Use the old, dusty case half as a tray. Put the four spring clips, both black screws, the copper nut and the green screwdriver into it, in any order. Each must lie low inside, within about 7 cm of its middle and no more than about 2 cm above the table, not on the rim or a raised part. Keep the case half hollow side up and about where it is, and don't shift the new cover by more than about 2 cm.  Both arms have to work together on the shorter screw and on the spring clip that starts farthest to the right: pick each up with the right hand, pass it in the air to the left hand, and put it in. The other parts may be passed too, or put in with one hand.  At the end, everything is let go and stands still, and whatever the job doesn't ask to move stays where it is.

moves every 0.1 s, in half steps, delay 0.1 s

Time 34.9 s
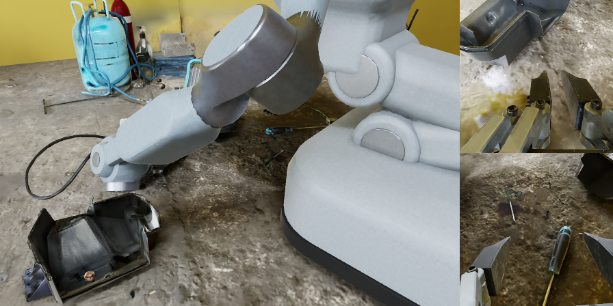C531 R567617576442568455438499578070e670512567 L452628454499559581600500501014e515528358

L576518620485536508500
L575508626483538511500
L575508628483540511500
L577510627482540511500
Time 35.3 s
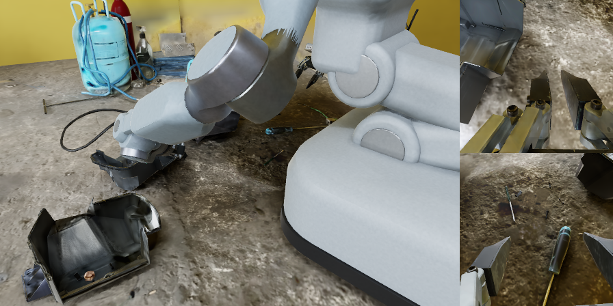C531 R567617576442568455438499578070e670512567 L466632476515568572597505475014e509536366

L577508627482540511500
L575508628483538509500
L575510626483538509500
L572512624482538511500
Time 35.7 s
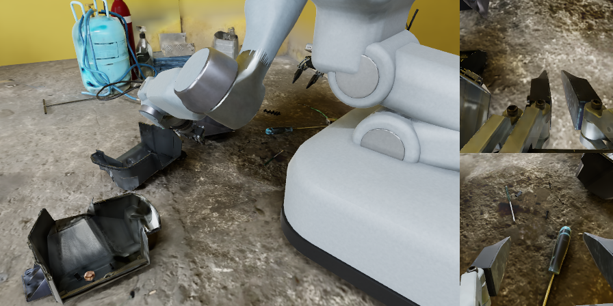C531 R567617576442568455438499578070e670512567 L482636500527579555586506450014e500546383

L570514622482538511500
L572520620482538511500
L569530615480538511500
L564554595483530509500
